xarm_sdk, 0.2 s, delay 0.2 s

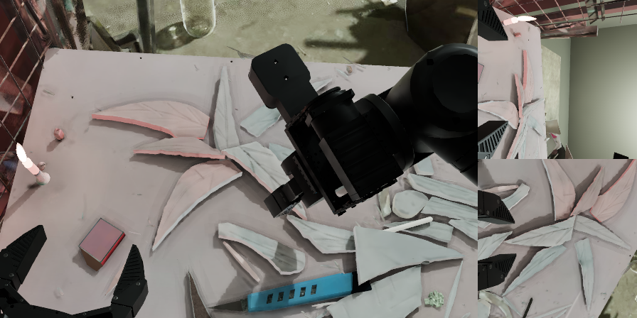R 449 -11 72, 18 11 -98, 57 -82 1, 47. L 369 233 112, 94 -14 -30, -14 -99 2, 108. Camera 156 46 777, 43 3 -90, 7 -100 0
right.set_servo_cartesian([449.4, -10.9, 72.5, 179.5, -12.0, 35.2])
right.set_gripper_position(369)
left.set_servo_cartesian([368.7, 232.6, 111.9, 176.7, -72.7, -4.9])
left.set_gripper_position(850)

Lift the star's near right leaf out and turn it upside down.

right.set_servo_cartesian([454.5, 1.8, 69.8, 179.9, -9.9, 36.5])
right.set_gripper_position(334)
